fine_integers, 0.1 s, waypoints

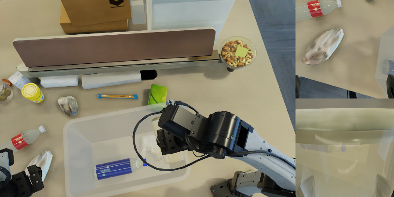R 223 -80 313, 27 26 -93, -4 -96 -28, 68. L 269 358 302, 46 1 -89, 1 -100 -1, 98. Camera 112 30 951, 37 -14 -92, -35 -94 0
22305,-7971,31271,-28379,1101,-3867,6850,26851,35767,30196,-30385,-27,-7384,9820

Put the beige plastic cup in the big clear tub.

23954,-4310,28952,-28603,1539,-3996,6650,26858,35762,30207,-30385,-24,-7393,9820
